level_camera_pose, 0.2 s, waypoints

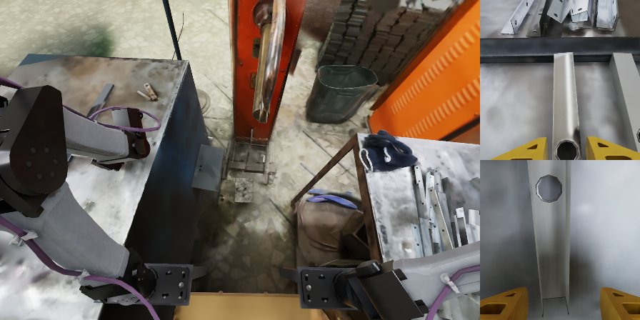R 686 514 142, 8 100 4, 88 -9 47, 40. L -426 521 282, -90 43 11, 12 0 99, 18. Camera 539, -1 89 45, 100 1 0
R671629286508600504588491547040 L394630320410543511512500599018

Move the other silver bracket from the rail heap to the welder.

R670630285507600504588492547018 L394631320412546512513500599012
